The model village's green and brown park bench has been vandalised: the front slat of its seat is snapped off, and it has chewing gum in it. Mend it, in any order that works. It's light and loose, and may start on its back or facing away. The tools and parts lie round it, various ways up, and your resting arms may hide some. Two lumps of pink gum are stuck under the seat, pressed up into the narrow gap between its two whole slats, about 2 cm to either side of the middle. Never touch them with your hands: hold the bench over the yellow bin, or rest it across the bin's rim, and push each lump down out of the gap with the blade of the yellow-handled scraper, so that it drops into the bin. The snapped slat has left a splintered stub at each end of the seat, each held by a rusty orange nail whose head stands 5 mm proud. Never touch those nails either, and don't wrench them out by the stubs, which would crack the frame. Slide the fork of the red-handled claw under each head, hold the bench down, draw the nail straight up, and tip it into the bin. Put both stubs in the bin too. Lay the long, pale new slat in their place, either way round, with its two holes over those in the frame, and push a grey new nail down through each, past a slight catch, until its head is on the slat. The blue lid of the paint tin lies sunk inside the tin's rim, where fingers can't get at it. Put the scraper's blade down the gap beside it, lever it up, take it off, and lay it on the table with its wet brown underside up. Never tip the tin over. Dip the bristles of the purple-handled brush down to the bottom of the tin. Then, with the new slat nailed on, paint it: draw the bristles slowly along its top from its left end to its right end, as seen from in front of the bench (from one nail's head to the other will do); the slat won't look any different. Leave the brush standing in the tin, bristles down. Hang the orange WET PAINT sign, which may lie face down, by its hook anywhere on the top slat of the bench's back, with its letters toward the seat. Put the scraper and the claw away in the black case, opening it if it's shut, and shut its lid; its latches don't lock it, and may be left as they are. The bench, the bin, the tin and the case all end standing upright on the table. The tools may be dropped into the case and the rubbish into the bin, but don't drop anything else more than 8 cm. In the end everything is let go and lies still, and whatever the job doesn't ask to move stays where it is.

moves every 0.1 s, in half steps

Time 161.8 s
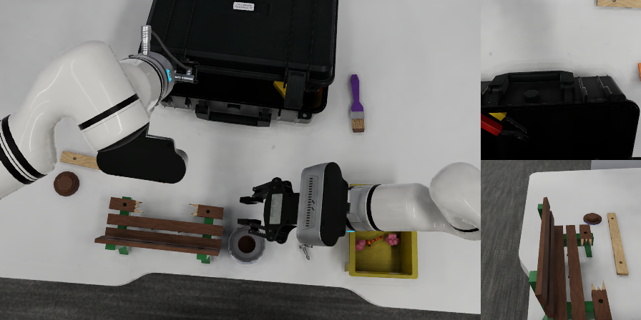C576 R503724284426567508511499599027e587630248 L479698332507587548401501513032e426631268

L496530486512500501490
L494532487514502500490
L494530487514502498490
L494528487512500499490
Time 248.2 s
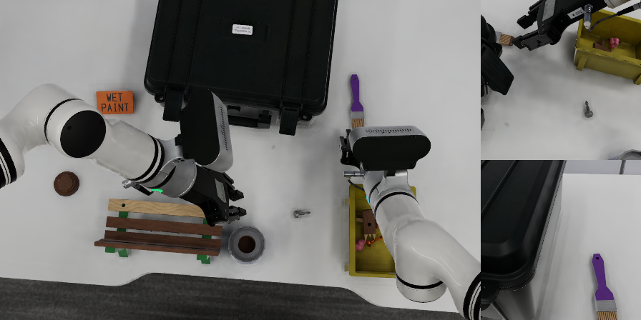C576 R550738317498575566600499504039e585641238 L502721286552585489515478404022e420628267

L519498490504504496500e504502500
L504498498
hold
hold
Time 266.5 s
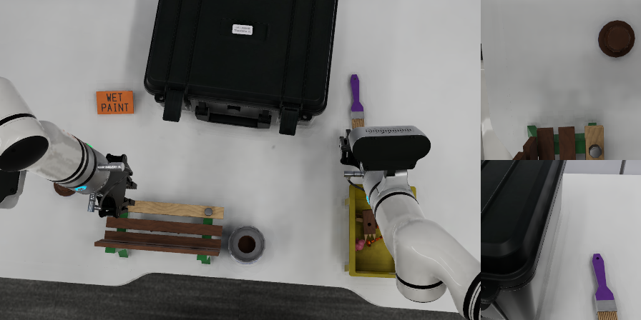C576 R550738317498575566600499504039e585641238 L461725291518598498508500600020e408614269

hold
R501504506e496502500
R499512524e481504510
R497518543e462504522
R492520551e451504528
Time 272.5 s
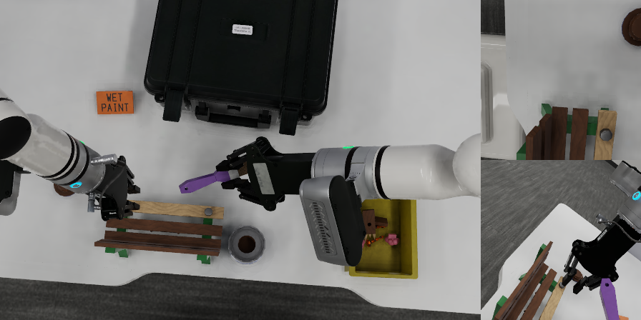C576 R496693291421560512472447580020e596618250 L464721288529595491495511599020e404617265

L538440476467456457500e456530449
L538420494468454451500e455530441
L534404512474456447500e459526440
L523400526484462447500e466520443
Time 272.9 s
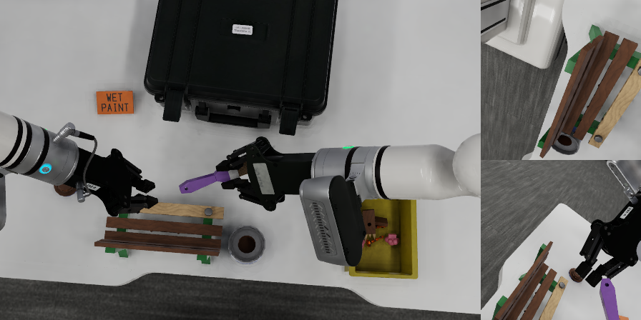C576 R496693291421560512472447580020e596618250 L472703288564576488475535590020e396622254

L507412529491470459500e472514451
L498442520495480474500e485510470
L497478508499492490500e492504487
hold
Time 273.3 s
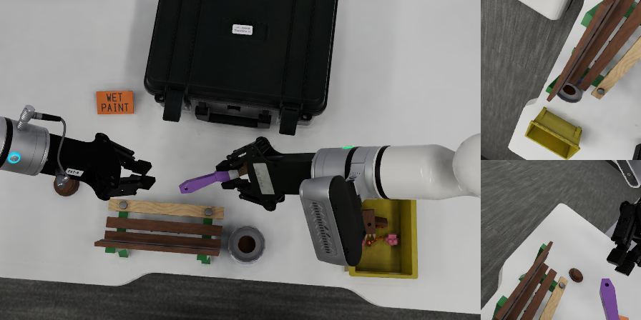C576 R496693291421560512472447580020e596618250 L472694291576565494471542586020e393624248

hold
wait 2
L506500497495494492500e503512494
L525498489481480472500e513544472
L544490483464462448500e530578448
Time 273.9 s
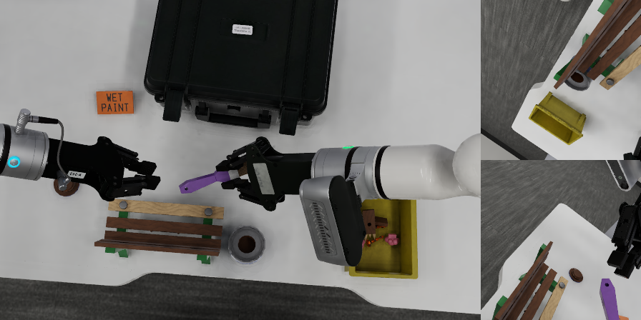C576 R496693291421560512472447580020e596618250 L474693291582558496470548582020e394627246

L545484487456448430500e544596427
L526480501460440428500e555592417
L507484509467444437500e554572424
L495488511479460458500e539544449
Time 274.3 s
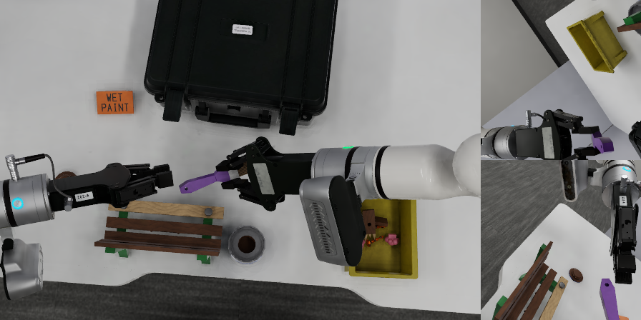C576 R496693291421560512472447580020e596618250 L479690291596514524476582551020e404645231

L496494504490482483500e518518478
L500496502498496496500
hold
hold
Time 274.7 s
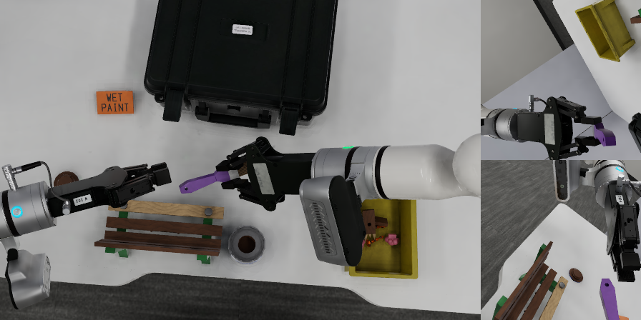C576 R496693291421560512472447580020e596618250 L479689292595510528477585548020e406647228

hold
L502500500500500500507
L502500500500500500507
L502500500500500500505
hold
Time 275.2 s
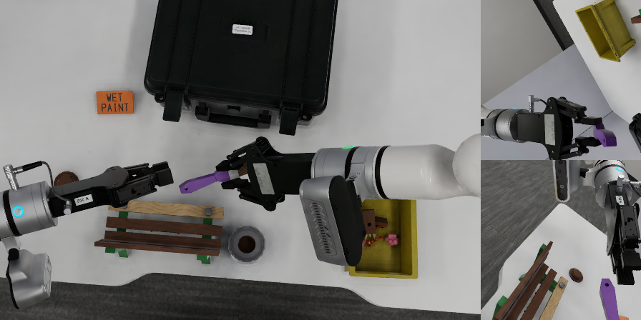C576 R496693291421560512472447580020e596618250 L479689292595510528477585548027e406647228

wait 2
L519510494e512508499
L554528482e529520491
L564530479e533522488
L537514486e520512496
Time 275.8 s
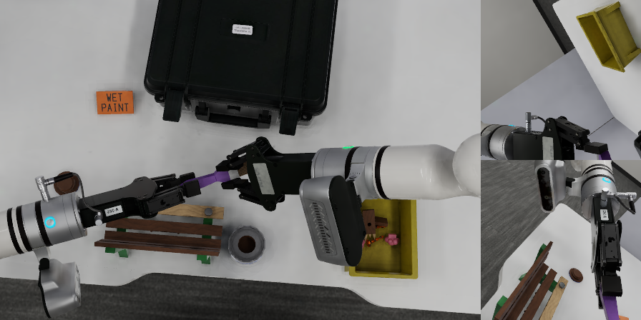C576 R496693291421560512472447580020e596618250 L488693289595510528477585548027e410650226

L508502497
hold
hold
hold
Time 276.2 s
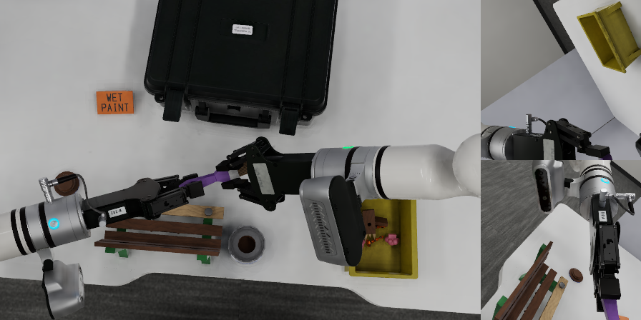C576 R496693291421560512472447580020e596618250 L489693289595510528477585548027e410650226

L500500500500500500472
L500500500500500500472
L500500500500500500484
L500500500500500498491
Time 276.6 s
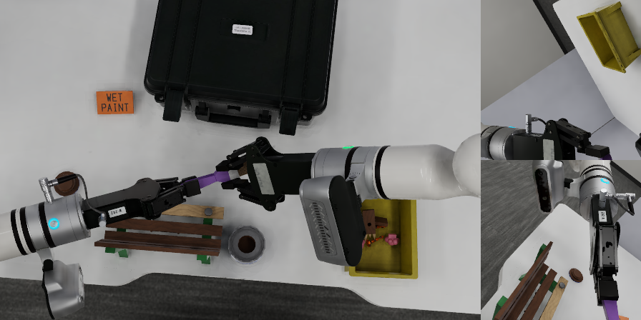C576 R496693291421560512472447580020e596618250 L489693289595510528477585548010e410650226

L500500500500500498490
L500500502500500500490
hold
hold
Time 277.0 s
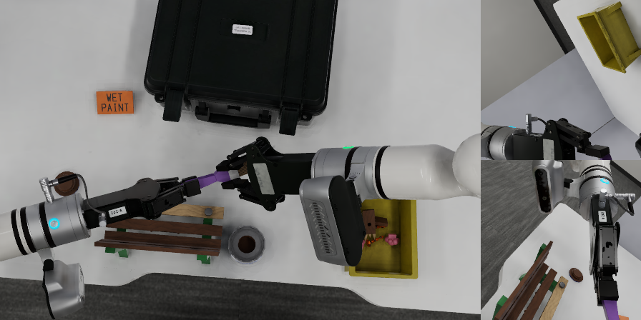C576 R496694291421560512472447580020e596618250 L489693289595510528477585548010e411650226

hold
R500500500500500500516
R500500500500500500516
R500500500500500500514
hold
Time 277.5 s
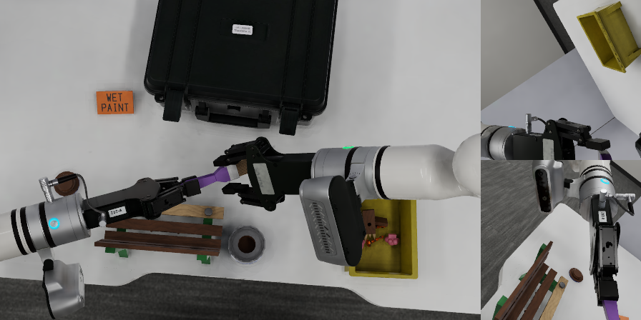C576 R496694291421560512472447580035e597618250 L489693289595510528477585548010e411650226

hold
hold
R516488498e513490492
R547464493e538470480
R560460493e544464475
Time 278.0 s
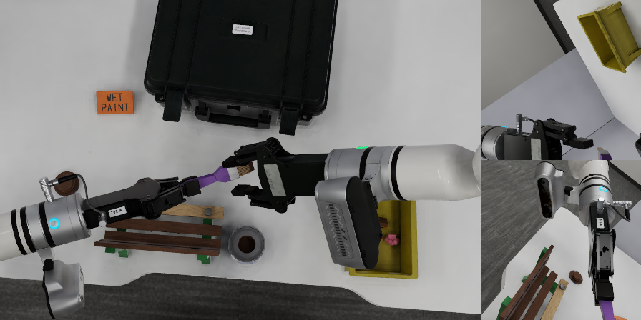C576 R501689290420559511472447580035e600615248 L489693289595510528477585548010e411650226

R538480500e525478485
R512496501
hold
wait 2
R542536517501508490500e507502491
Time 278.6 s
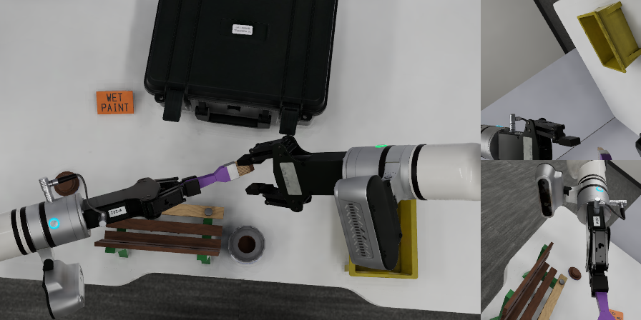C576 R504687290421560512472447580035e602613246 L489693289595510528477585548010e411650226

R624598545501526470500e517506476
R652612549502530466500e521506472
R587560524502516482500e512502483
R521514506500504496500
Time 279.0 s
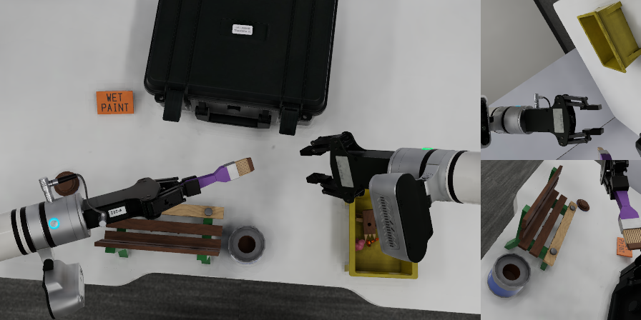C576 R525703297434572523475451583035e605614242 L489693289595510528477585548010e411650226

hold
hold
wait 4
L508498495502504500490e500500504
L532492482508516503490e504498518
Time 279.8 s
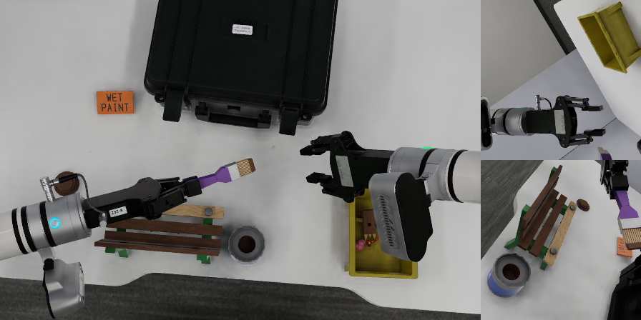C576 R525703297434572523475451583035e605614242 L490693288596510526478584550010e411650228

L562486459515534506490e508498531
L585482436523550511490e512494549
L597484413534562512490e517492562
L591492395542574515490e524486574
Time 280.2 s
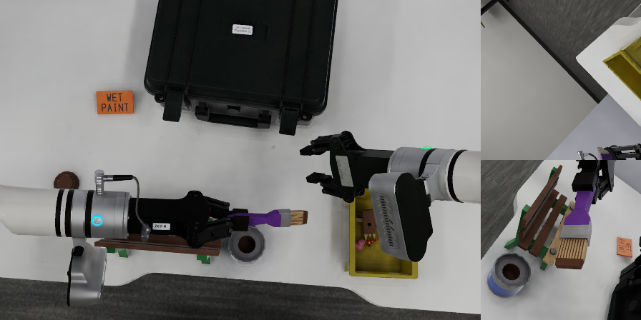C576 R525703297434572523475451583035e605614242 L507690274598516491495571570010e414648238

L575504381549582521490e533480581
L555516377557588522490e539474582
L525534384563592523490e548466585
L496548406569594524490e554458585
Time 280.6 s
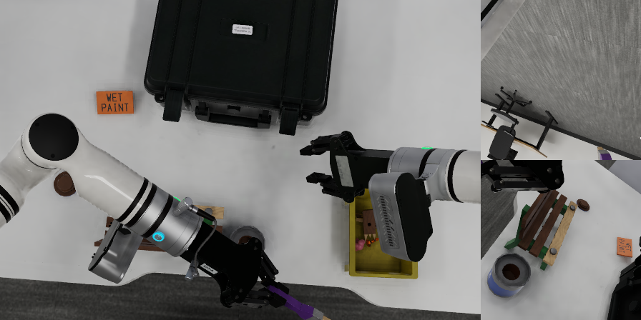C576 R525703297434572523475451583035e605614242 L515694253578540452530544585010e421644253

L471556439575594524490e559452580
L457558477577592524490e566446571
L451552515579590521490e570442565
L457540547578586517490e570440555
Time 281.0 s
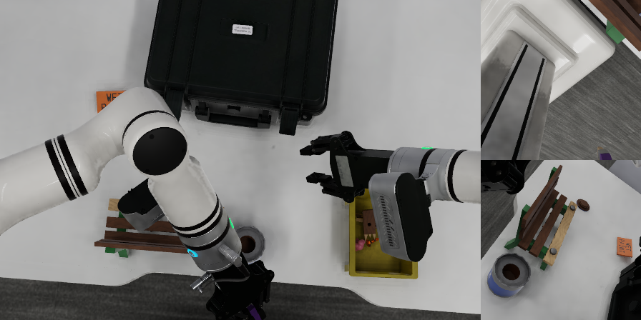C576 R525703297434572523475451583035e605614242 L506706248526584452581508558010e435631269

L468526572574580516490e569440543
L481508585570572512490e566442533
L496494587563564509490e559444524
L505484580553556508490e552450516
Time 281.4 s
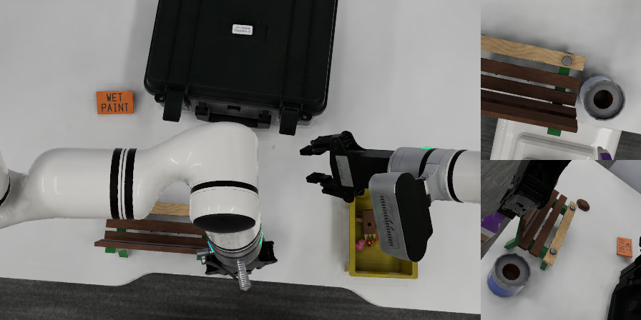C576 R525703297434572523475451583035e605614242 L503708265503599490599498513010e447620275

L512480569543544507490e544460511
L513482549533532504490e533472504
L509488525518520502490e516484502
L505496508508508501490e506494501
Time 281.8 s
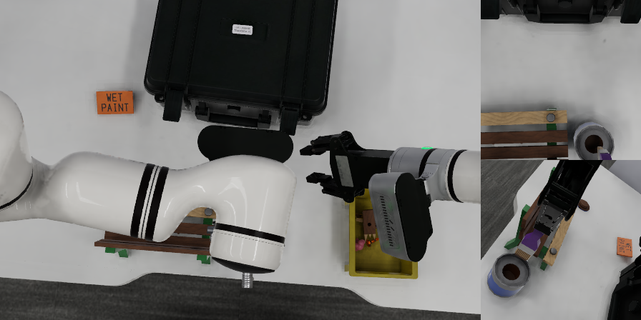C576 R525703297434572523475451583035e605614242 L504705274500600509600500493010e453615277

hold
hold
hold
hold
L500514500e498508498
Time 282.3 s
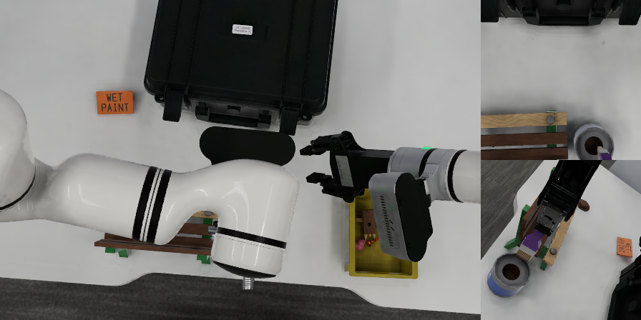C576 R525703297434572523475451583035e605614242 L505705274500600510600501493010e454614277

L500538500e497520492
L500544498e497524492
L500524498e498512496
L502506500
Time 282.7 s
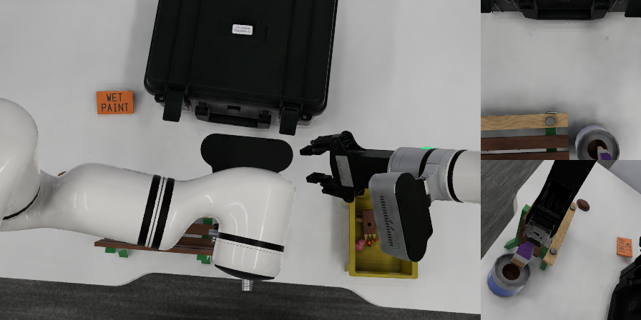C576 R525703297434572523475451583035e605614242 L504711274500599510600501492010e454618275

hold
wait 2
L502512500498500498490
L500522500
L498518498
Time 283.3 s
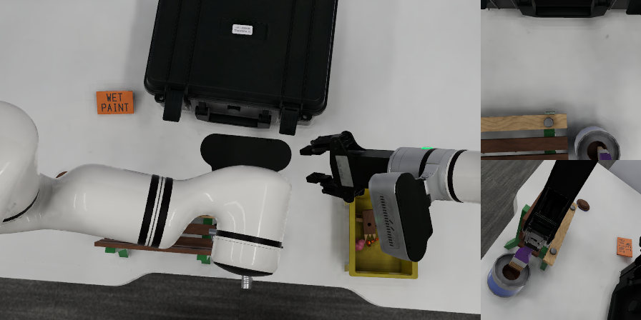C576 R525703297434572523475451583035e605614242 L504713274500600509600500492010e453619275

L500514498
L502516500
L500520500
L500520500
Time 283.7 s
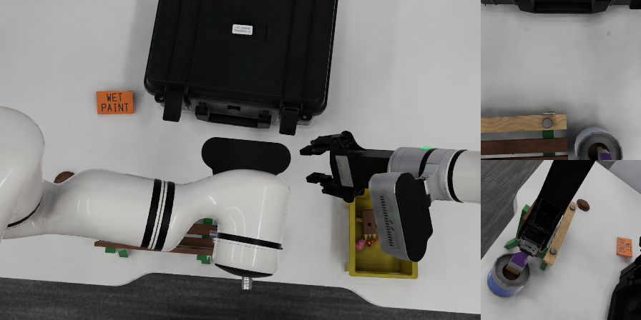C576 R525703297434572523475451583035e605614242 L505716274501600509600500492010e454620274

L496518500
L492514499
L494508499e496492504
L502506498e504490504
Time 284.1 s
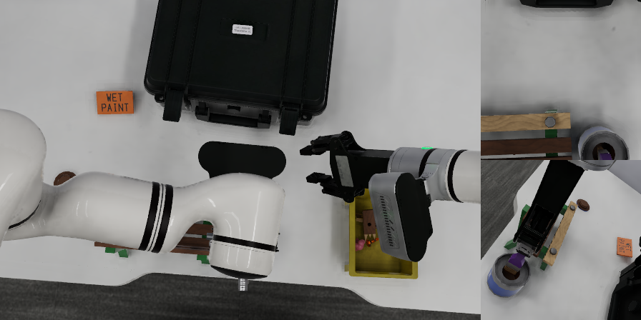C576 R525703297434572523475451583035e605614242 L504719273501600509600500492010e453621274

L508504497
L506504495
L506504499
L507504505
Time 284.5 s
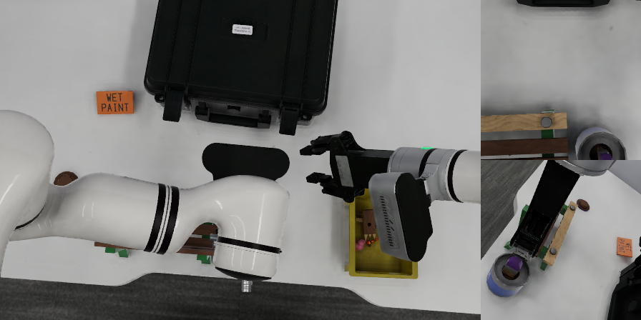C576 R525703297434572523475451583035e605614242 L505720273500600509600500492010e454621274

L508504503
L504504502
L498502502
L494502505
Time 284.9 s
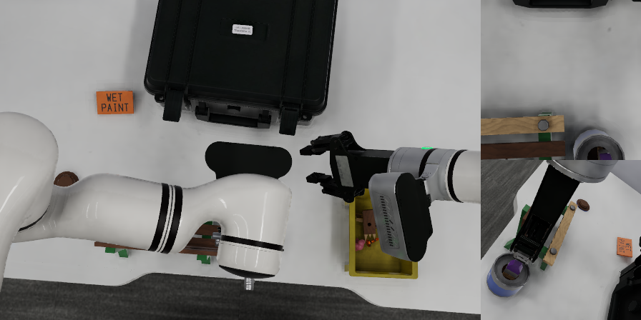C576 R525703297434572523475451583035e605614242 L505720274501600509600500492010e455621273

L494502505
L498504500e500492504
L498506498e500492504
L498504498
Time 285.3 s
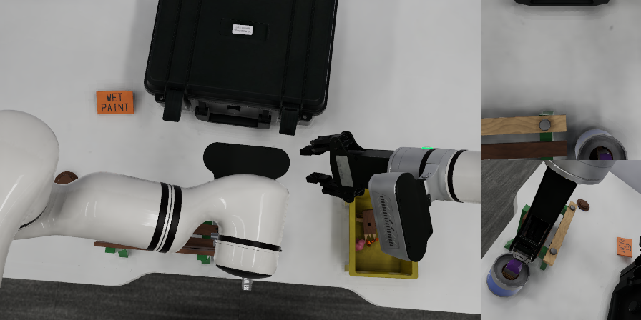C576 R525703297434572523475451583035e605614242 L505721274501600509600500492010e455620274

L498504500
L500506500
L500508500
L500508500
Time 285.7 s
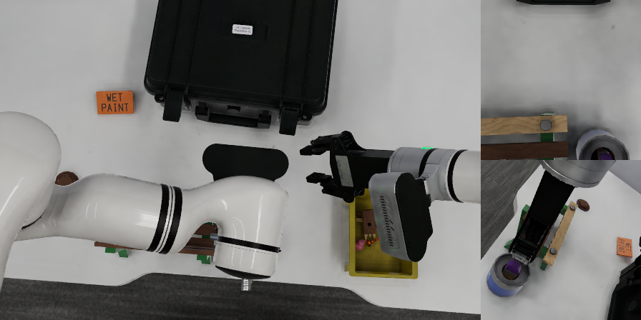C576 R525703297434572523475451583035e605614242 L505722274501600509600500492010e455621274

L500508500
L500506500
hold
hold
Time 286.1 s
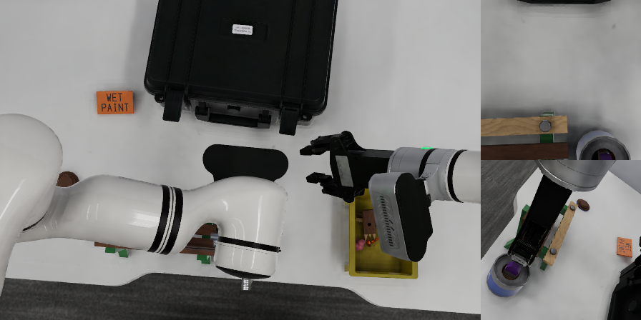C576 R525703297434572523475451583035e605614242 L505723274501600509600500492010e455621273

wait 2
L500496500
L500488500
L500482500
L498480502
L498480502
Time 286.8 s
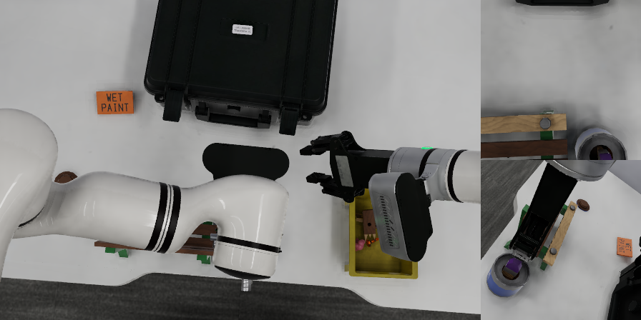C576 R525703297434572523475451583035e605614242 L505720273501600509600500492010e455620274

L498478502
L500474502
L500470502
L500468502
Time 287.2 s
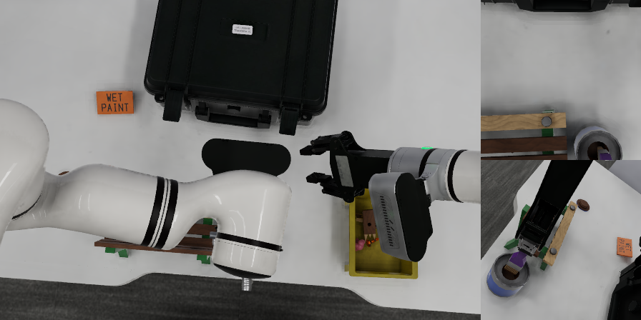C576 R525703297434572523475451583035e605614242 L505715273501600509600500492010e454617275

L498468502
L498474504
L498474504
L498470502
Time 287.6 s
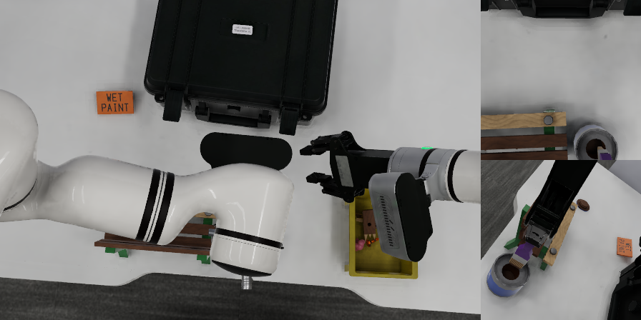C576 R525703297434572523475451583035e605614242 L505710273501600509600500492010e454614277

L500468502
L500474502
L498486502
L498494500
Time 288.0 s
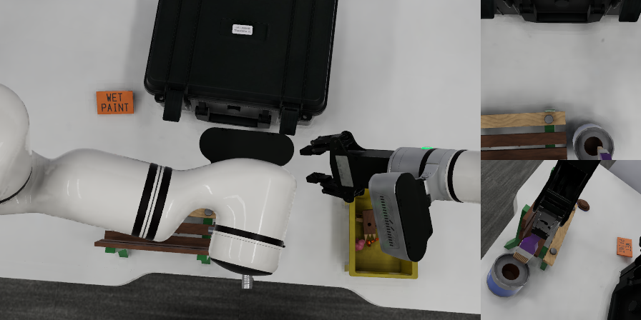C576 R525703297434572523475451583035e605614242 L505706274501600509600500492010e454612277

hold
hold
hold
L482500518e476502505
L438508555500502498490e424510508
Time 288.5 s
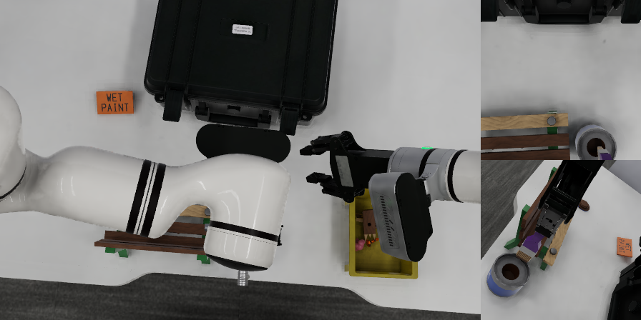C576 R525703297434572523475451583035e605614242 L502706276501600509600500490010e450612278

L394516578e384516505
L400516563e401514497
L453510525e457508497
L492502503
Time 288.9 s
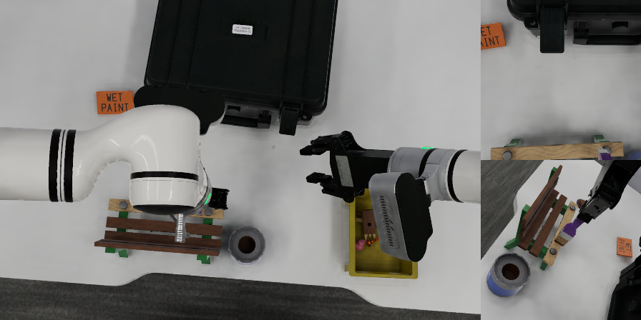C576 R525703297434572523475451583035e605614242 L487709286501600509600500491010e435614278

hold
hold
hold
L500508502500498502490
L500516502
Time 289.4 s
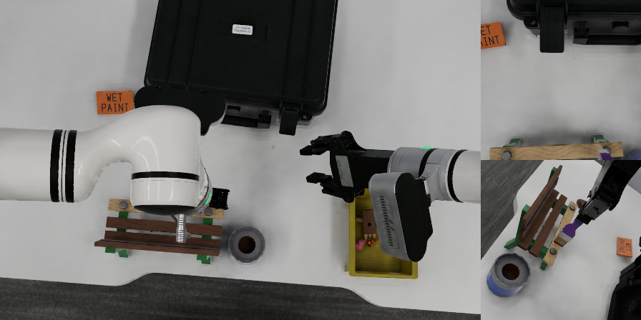C576 R525703297434572523475451583035e605614242 L487709286501600509600500492010e435614278

L502520500
L502520498
L496514498
L490508499
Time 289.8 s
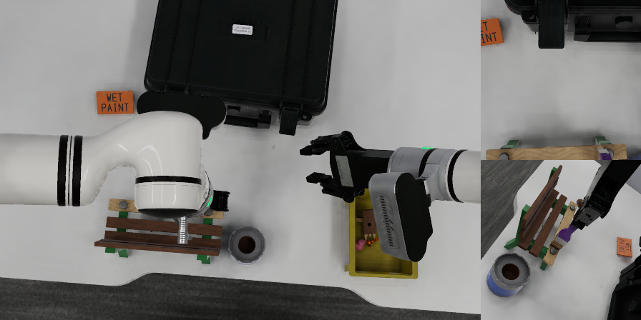C576 R525703297434572523475451583035e605614242 L487713286501600509600500492010e435616277

L484504502
L482502502
L482500502
L482500502
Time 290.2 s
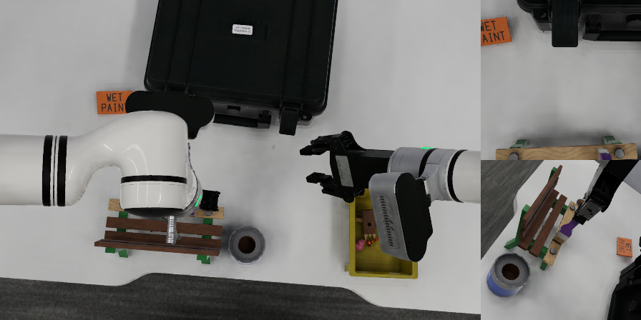C576 R525703297434572523475451583035e605614242 L484713286501600509600500492010e432616277

L482500502
L482500502
L482500502
L482500502
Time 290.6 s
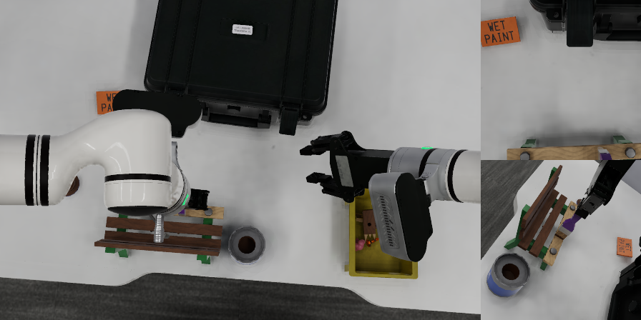C576 R525703297434572523475451583035e605614242 L480713286501600509600500492010e429615277

L482502502
L482502502
L482500502
L482500502
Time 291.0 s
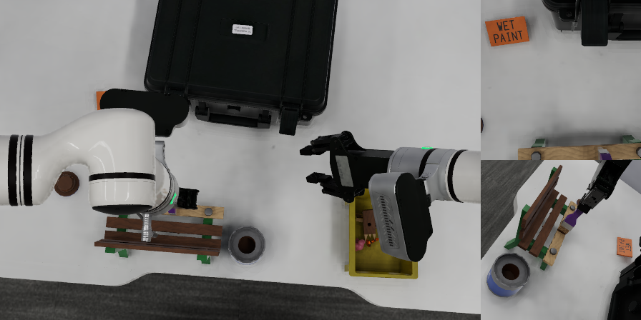C576 R525703297434572523475451583035e605614242 L477713287501600509600500492010e425615276

L482500502
L482500502
L482500502
L482502502
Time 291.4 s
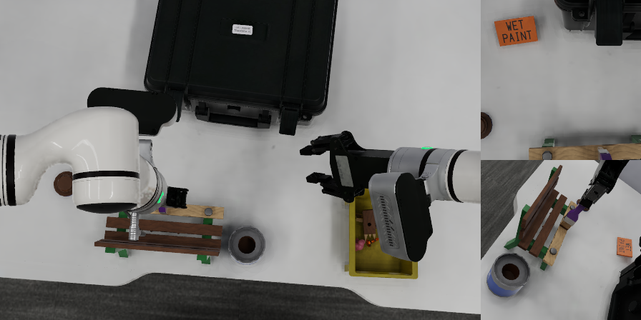C576 R525703297434572523475451583035e605614242 L473713287501600509600500492010e422614275

L482502502
L482500502
L482500502
L482500502
